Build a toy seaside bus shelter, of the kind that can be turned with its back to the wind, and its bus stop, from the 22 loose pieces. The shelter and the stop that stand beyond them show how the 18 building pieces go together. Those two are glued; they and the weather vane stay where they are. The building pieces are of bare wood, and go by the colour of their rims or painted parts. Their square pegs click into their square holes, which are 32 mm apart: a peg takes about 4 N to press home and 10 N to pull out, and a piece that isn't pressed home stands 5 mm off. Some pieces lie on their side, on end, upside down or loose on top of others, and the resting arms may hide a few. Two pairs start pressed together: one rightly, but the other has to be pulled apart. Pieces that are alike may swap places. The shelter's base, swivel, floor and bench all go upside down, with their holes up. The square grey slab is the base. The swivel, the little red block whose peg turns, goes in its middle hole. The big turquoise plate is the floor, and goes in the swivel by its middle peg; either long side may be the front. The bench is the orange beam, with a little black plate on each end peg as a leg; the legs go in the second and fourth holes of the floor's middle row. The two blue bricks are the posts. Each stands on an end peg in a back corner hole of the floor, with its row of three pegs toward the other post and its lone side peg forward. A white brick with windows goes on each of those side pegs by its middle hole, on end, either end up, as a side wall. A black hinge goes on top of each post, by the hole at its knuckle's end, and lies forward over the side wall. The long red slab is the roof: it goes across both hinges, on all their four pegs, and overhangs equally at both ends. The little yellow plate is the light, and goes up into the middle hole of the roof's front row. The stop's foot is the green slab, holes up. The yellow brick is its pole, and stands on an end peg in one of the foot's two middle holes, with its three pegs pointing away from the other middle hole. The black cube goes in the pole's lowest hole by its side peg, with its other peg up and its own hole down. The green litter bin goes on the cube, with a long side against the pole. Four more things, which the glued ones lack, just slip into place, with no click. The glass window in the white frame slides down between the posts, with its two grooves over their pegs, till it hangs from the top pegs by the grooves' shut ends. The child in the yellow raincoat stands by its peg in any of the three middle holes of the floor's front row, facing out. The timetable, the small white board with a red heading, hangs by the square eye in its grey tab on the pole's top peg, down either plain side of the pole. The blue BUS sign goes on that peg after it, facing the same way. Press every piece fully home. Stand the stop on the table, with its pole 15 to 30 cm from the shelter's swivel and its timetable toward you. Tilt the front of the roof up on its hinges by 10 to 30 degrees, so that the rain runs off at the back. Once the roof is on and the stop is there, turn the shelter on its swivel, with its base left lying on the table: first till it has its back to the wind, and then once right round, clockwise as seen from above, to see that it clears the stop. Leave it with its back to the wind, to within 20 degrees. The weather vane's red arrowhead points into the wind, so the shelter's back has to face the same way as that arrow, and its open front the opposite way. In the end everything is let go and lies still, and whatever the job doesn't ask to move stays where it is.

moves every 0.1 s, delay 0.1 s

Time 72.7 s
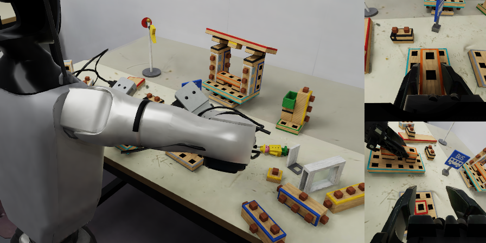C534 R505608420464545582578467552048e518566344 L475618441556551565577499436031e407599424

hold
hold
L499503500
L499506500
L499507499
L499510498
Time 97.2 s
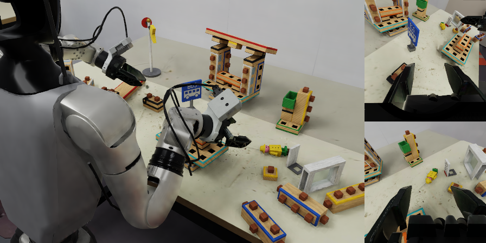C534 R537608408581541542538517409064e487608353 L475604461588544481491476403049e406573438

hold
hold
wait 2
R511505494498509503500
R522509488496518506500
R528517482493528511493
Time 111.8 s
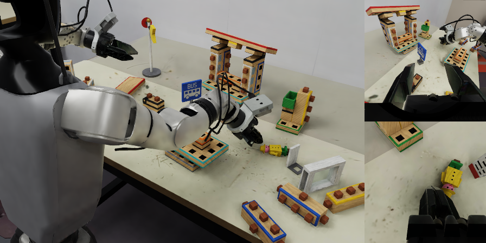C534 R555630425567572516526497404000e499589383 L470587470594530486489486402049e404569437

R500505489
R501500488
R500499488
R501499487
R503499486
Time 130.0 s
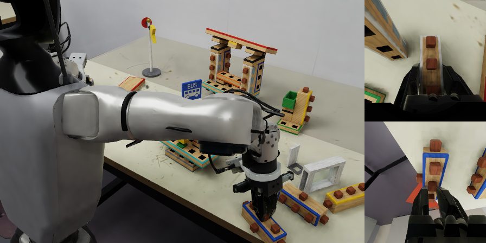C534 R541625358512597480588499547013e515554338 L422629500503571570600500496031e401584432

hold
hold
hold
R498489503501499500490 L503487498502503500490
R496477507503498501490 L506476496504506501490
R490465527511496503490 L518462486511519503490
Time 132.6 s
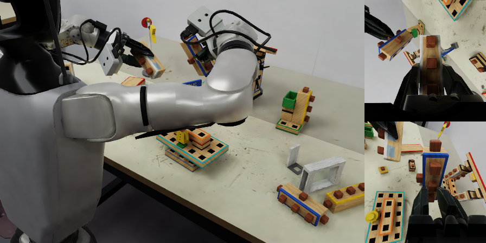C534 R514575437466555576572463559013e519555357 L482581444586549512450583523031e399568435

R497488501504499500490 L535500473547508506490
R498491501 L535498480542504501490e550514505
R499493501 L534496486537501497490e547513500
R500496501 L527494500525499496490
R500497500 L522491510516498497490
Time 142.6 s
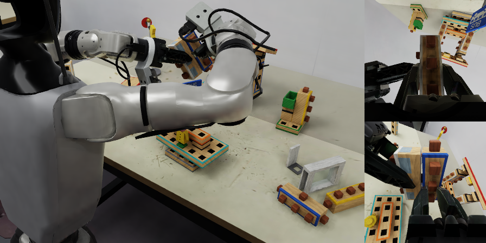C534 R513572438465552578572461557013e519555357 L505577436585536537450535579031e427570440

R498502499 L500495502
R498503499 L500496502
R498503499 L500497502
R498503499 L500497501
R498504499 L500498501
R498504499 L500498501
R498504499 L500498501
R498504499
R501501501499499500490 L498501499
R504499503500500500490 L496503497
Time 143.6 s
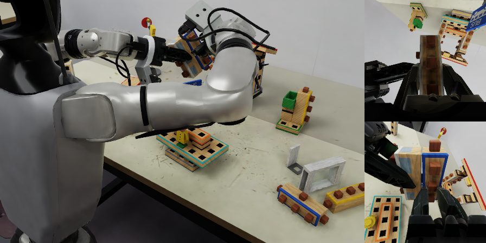C534 R513572438465551579572460557013e519555358 L505576436585536538450535579031e427570440

R504500502 L497503497
R505501501 L499504496
R505501500 L500505497
R504501500 L500505497
R504501500 L500505497
R505501500 L500505496
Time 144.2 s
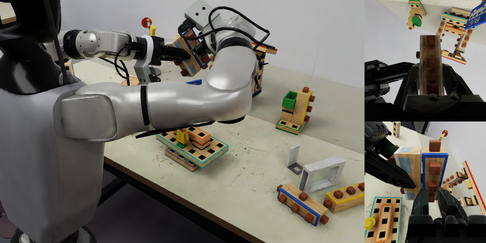C534 R512571439463551578570460559013e519555359 L504576437585534540449535579031e426570440

R504501500 L500505497
R504501501 L500504497
R504500501 L500504498
R503500501 L500503498
R503500500 L500503498
R503500500 L500503498
R503500500 L500502498
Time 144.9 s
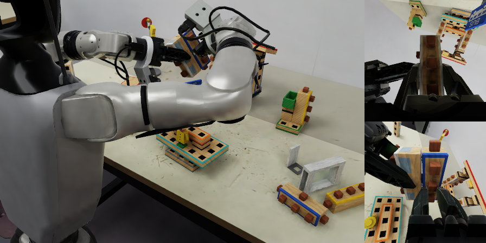C534 R512572438463551577570461560013e519555359 L504576437585534539449536578031e426570440

hold
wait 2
R498502499 L500500501
R495504498499499500490 L501498502
R494505498 L501497504
R494503499 L502495506
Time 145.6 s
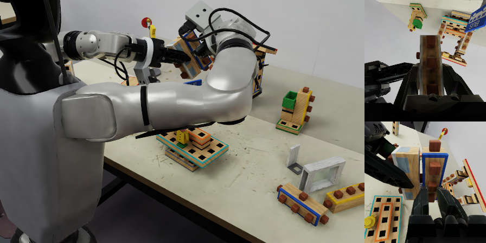C534 R513572438465551578571460558013e519555358 L504577436585536538450535579031e426570440

R495502499 L502493506501499498490
R496502499 L502492506501498498490
R495502499498498501490 L501493505501498497490
R495502499498498501490 L501493505501498498490
R495503499498497501490 L500493505501498497490
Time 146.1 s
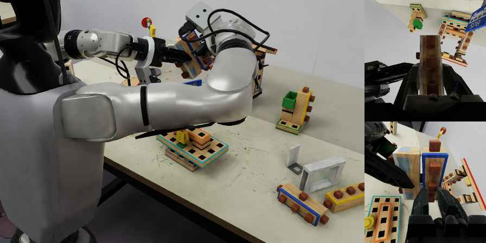C534 R513572438466551579572459557013e519555358 L505577437585536537450535579031e427570440

R494502499498497501490 L500493505501498498490
R495502500 L500493505501498497490
R496502500 L500493505501498498490
R496502500 L500494504
R496502499 L500495503
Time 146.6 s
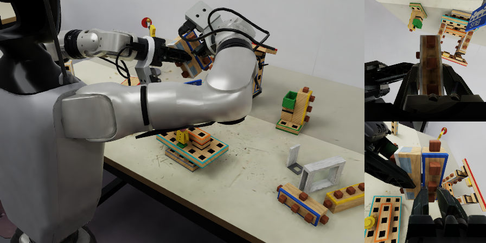C534 R513572438465551578571460558013e519555358 L505577437585536538450535579031e427570440

R497503499 L500496503
R496503499 L500496502
R497503499 L500497502
R497504498 L500497502
R497505498 L500498501
R496505498 L500498501
R497505498
R497505498
R500502501499499501490 L498501499
R504499503500500500490 L496503498
R504499503 L497503497
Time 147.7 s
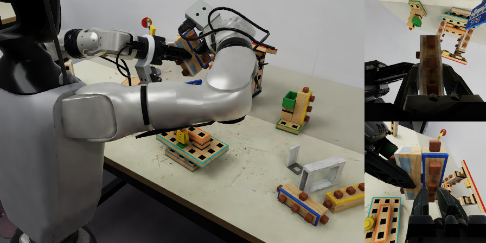C534 R513571439464550579571459558013e519555359 L505576438585535539449535579031e427570440

R503501501 L498504496
R504502500 L499505496
R504503500 L499505496
R505503500 L500506496
R504503500 L500506497
R505502500 L500505497
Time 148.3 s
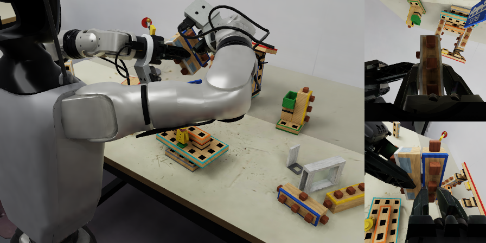C534 R512571440463550578570459559013e519555360 L504575438585533541449535578031e426570440

R505502500 L500505497
R505502500 L500504497
R505502500 L500504498
R505501500 L500503498
R504501500 L500503498
R504501500 L500503498
R504501500 L500503498
R503501500 L500502498
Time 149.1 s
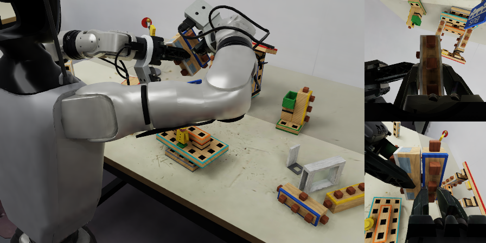C534 R512571439463551578570460559013e519555360 L504576438585534540449536578031e426570440

R502501500
R502501500
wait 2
R499502499 L501499502
R497503498499499500490 L502497504
R495504498 L503495506
R493504498499498501490 L503493507501499498490
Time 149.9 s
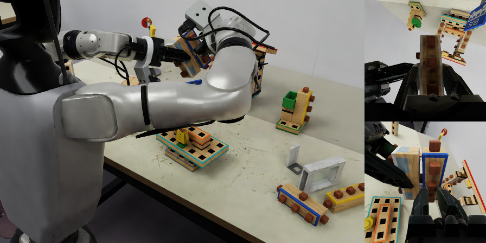C534 R513572439465551578570460558013e519555359 L504577437585535539450535579031e426570440

R493504498 L502493506
R494503498498498501490 L501493505501498497490
R494503498498497501490 L501493505
R494503498498497502490 L501493505
R494503499498497502490 L501492505501499497490
R493502499498497501490 L500492505501499498490
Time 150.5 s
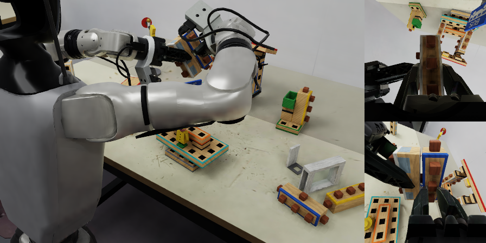C534 R513572439466551579571459557013e519555359 L505577438585536538450535579031e426570440

R492503498498497501490 L500493504
R492503498498497501490 L500494504
R494504498498497502490 L500495503
R494504498498497502490 L500495503
R494504498498497502490 L500496502
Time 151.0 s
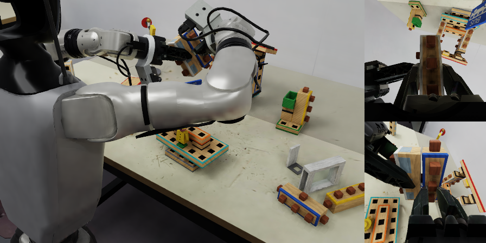C534 R513571440466550580571458557013e519555359 L505576438586535538450535579031e426569440

R493505497497497502490 L500497502
R493506497497497502490 L500498502
R493506497497497502490 L500498502
R494506497497497502490 L500498501
R494506497497497502490 L499499501
R493506497497497502490 L499499501
R492507497496497503490 L500498502500499498490
R492508496495497504490 L500497502501500497490
R492508496495497504490 L500497502501500497490
R492509496495496503490 L500498502
R492509496495496502490
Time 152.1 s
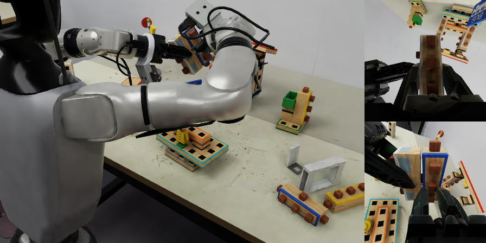C534 R513570440466549580572458556013e519555359 L505575438586533538451535580031e426569440

R492509496495496502490
R492510496495496502490
R492510496495496502490
R492510496495496502490
R492510496495496502490
R492510496495496502490
R492510496495496502490
R492510496495496502490
R492510496495496502490
R492510496495496502490
R491510496495496503490 L500499502
R490511495495496503490 L500498503
R490511495495496503490 L500498503
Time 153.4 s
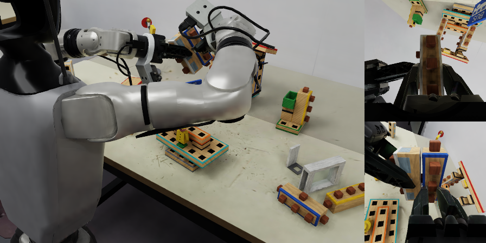C534 R513570440466549580572459556013e519555359 L505575439587532538451535580031e426569440

R489511495495496503490 L500498502
R490511495495495503490 L500498502
R489511495495495503490 L500498502
R490511495495495503490 L500498502
R490511495494495503490 L500498502
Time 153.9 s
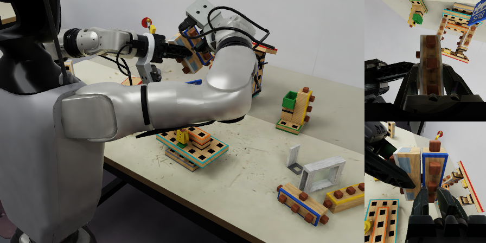C534 R513570440466548581572459555013e519555359 L505575439587532538452535580031e426569440

R490511495494495503490 L500498502
R490511495494495503490 L500498502
R489511495495495502490 L500498501
R489511495495495502490 L500498501
R489511495495495502490 L500498502
R489512495494495503490 L500498502
R489512495494495503490 L500498501
R493508497496496502490 L498501499
R497505499497498501490 L496503497
R500502501499499501490 L496503498
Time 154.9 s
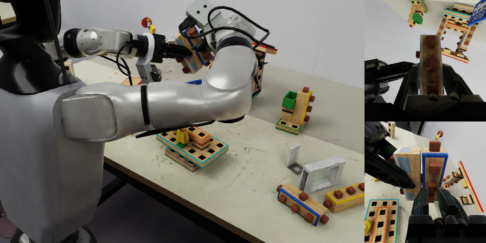C534 R513570440466548580572459556013e519555359 L505575439587532538452535580031e426569440

R504499503500500500490 L498502498
R505500502 L499503497
R505502500 L500504497
R505503499 L500505496
R505504499 L500505496
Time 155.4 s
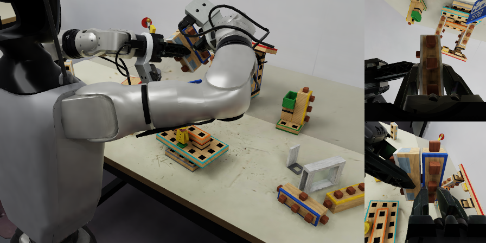C534 R512569441463548580571459557013e519555360 L504574439586530540451536579031e425570440

R505504499 L500505496
R505503499 L500505497
R505504499 L500504497
R505503499 L500504498
R505503499 L500503498
R504503499 L500503498
R504503499 L500503499
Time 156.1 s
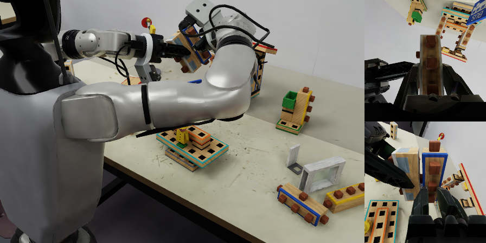C534 R513569441464548580571459557013e519555360 L504574439587531540451536579031e425570440

R504503499 L500502499
R503503499 L500502499
R503503499
R503503499
R503503499
R503502499
R503502499
R503502499
R503502499
R503502499 L496503497
R503502499 L494504495
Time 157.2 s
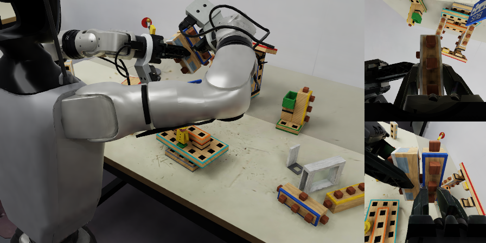C534 R513570441464549579571459558013e519555360 L504575439586531539451536579031e425570440

R504501500 L492504494
R505500501 L494503496
R504498501 L495503496
R491486504505496500490 L495510492
R491485504505497500490 L494512491499501503490
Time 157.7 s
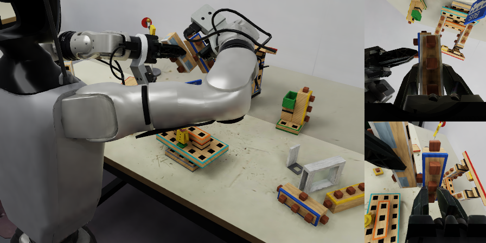C534 R516575439468554578574463556013e519556360 L502574438587529541450537579031e423571440

R494489503504498500490 L495513491499502503490
R497494502 L497512493500502503490
R499497501 L499511495500502503490
R499498501 L500510496500502503490
L500511496500502504490
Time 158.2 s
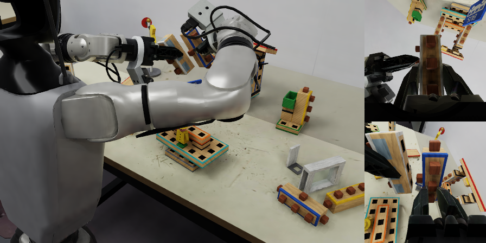C534 R514571440466551579572460557013e519555360 L500574437587528541450538578031e422571440

L500511496500502504490
L500511496499502504490
L500510496500502503490
L500506496
L500503497
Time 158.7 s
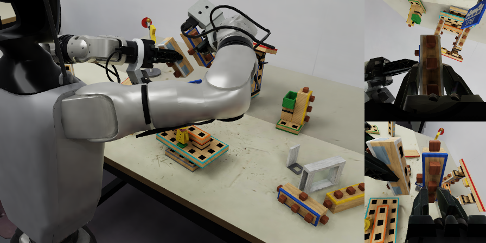C534 R514571440466550579572460556013e519555360 L500576436586530541450537579031e422572440

hold
hold
hold
L494507495
L487513490
L482514487
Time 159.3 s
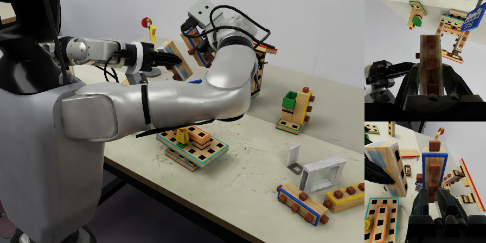C534 R514571440466550579572460556013e519555360 L498579435586531540451536579031e421573440

L482512487
L489507491
L495502496
hold
hold
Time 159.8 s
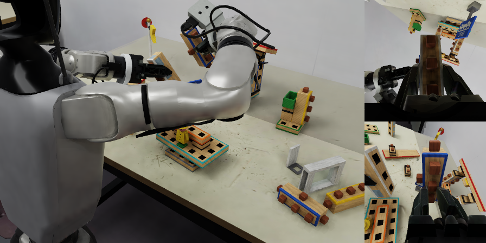C534 R514571440466550579572460556013e519555360 L493583431587530540451536580031e418577439

hold
hold
L507496506499500501490
L515492510
L522489514499502502490
L524488515
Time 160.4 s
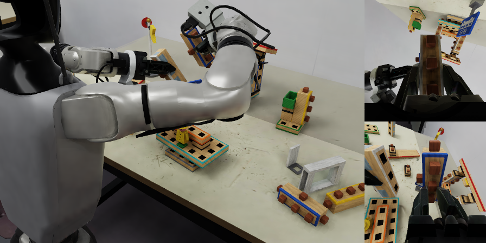C534 R514571440466550579572460556013e519555360 L495581432587530540451536579031e419575439

L521490514
L517491511499501501490
L510494507
L505495503
L502496500
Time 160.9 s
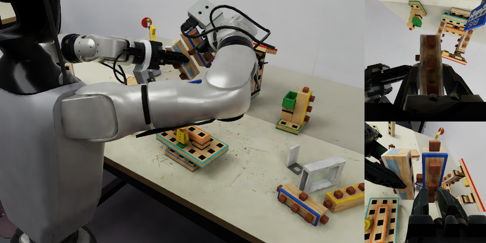C534 R514571440466550579572460556013e519555360 L504578437586532538451535580031e424571440

L501496500
L501495499
L501495500
L501496500
L501498500
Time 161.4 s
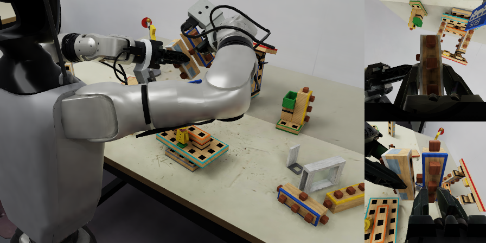C534 R514571440466550579572460556013e519555360 L504577437587532538452535580031e425571440

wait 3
L501499500
L502498501
L502498502
L501499501
L501500501
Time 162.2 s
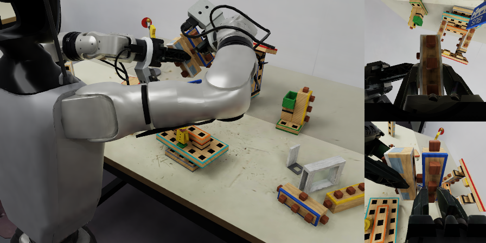C534 R514571440466550579572460556013e519555360 L505577438587532538452535580031e425571440

L501499501
L502499501
L502499501
L502499502
L502499501
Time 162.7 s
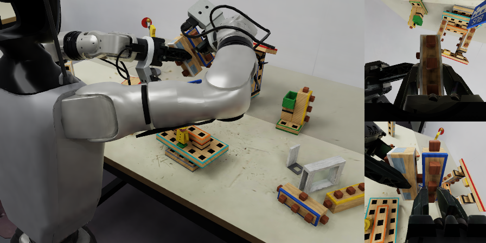C534 R514571441466550579572460556013e519555360 L505576438587532538452535580031e425570440

L502499501
L501499501
hold
hold
hold
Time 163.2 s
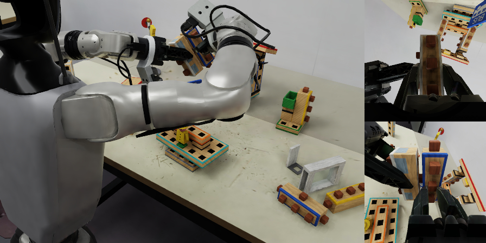C534 R514571441466550579572460556013e519555360 L506576439587532538452535580031e426570440

hold
R497502499 L502497503
R495504498499499500490 L503495505
R493506497 L504493507
R489509496498497501490 L504493507
R489510496497496502490 L503493506
R488510496496495502490 L501494505
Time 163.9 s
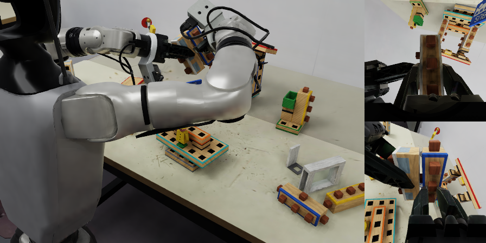C534 R515570441470549582574457552013e519555359 L507575439587534536453535581031e426569440

R487509496496494502490 L500494505501498497490
R487509496496494502490 L500494505501498497490
R487509496496494502490 L500493505501498497490
R487509496496494502490 L500493505501498497490
R487509496496494502490 L500493505501498497490
R487509496496494502490 L500493505501498497490
R487509496496494502490 L500493505501498497490
R487509496496494502490 L500493505501498497490
R487509496496494502490 L500494505501498497490
R487509496496494502490 L500493505501498497490
R487509497496494502490 L500493505501498497490
R486510496495493504490 L501491507502498496490
R484511496494493505490 L501489508503499494490
R485511496494493505490 L501490508503499495490
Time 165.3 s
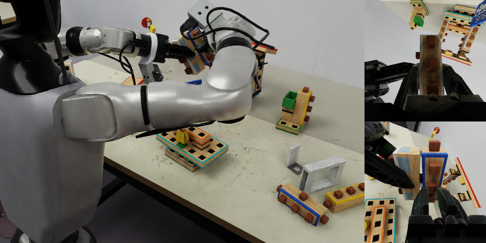C534 R515571440470549582574458552013e519555359 L507575439587534535454535582031e426569440

R487511496495494503490 L501491508502498496490
R488510496495494502490 L501491507501497496490
R488510496495494502490 L500491507501497496490
R488510496495494502490 L500491507501497496490
R488510496496494502490 L500491507501497496490
R488510496496494502490 L500491507501497496490
R488510496496494502490 L500491507501497496490
